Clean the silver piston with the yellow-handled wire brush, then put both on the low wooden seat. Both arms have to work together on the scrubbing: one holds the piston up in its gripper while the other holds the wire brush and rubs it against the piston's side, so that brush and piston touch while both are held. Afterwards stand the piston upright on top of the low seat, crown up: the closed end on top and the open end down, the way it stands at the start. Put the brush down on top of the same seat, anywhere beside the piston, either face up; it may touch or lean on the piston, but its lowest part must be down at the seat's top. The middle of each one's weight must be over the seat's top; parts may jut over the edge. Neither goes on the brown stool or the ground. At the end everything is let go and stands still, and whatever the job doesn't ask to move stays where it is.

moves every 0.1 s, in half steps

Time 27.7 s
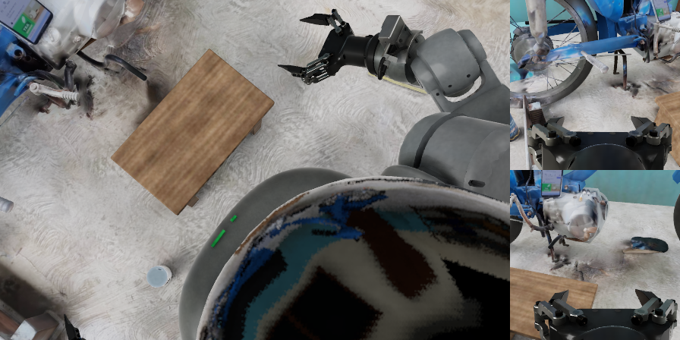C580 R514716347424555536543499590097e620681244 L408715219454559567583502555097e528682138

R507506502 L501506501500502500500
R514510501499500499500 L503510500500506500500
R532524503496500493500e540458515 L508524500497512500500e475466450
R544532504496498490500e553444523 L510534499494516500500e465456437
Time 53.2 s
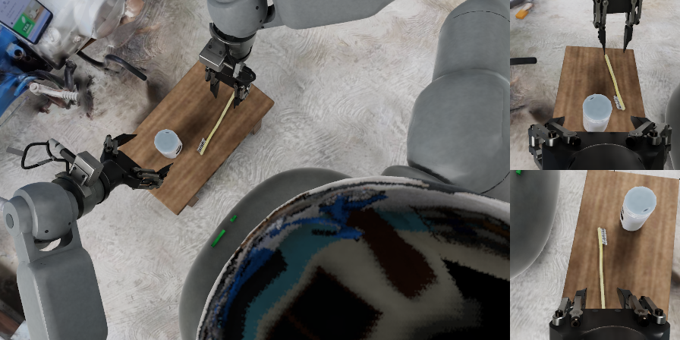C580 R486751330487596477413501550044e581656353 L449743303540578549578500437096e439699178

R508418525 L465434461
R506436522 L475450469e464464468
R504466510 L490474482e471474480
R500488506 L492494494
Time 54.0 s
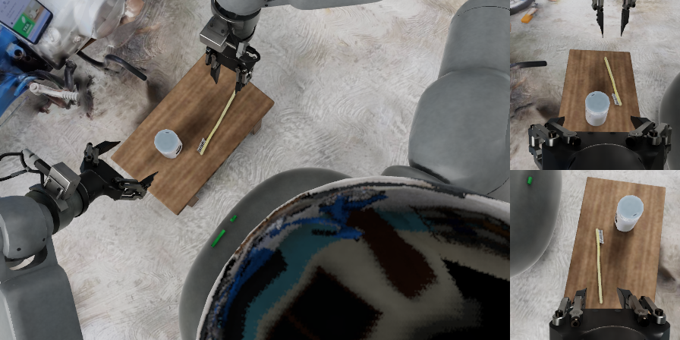C580 R487740333487596477414500550044e584651353 L444735298539577550578501437096e434693173

hold
hold
hold
hold
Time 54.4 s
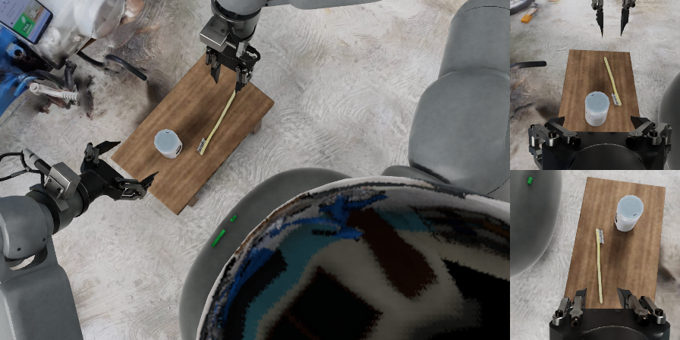C580 R487740333487596477414500550044e584651353 L444735298539577550578501437096e434693173

hold
hold
hold
hold
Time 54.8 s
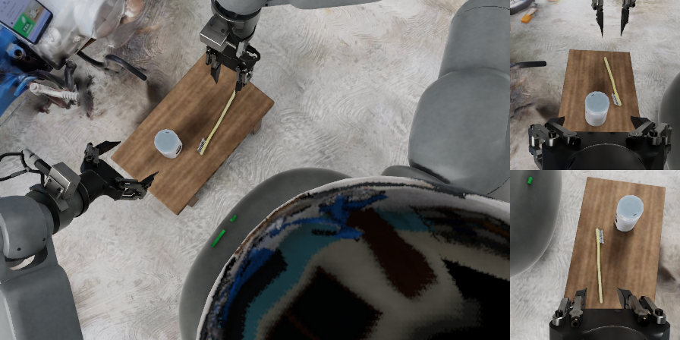C580 R487740333487596477414500550044e584651353 L444735298539577550578501437096e434693173

done
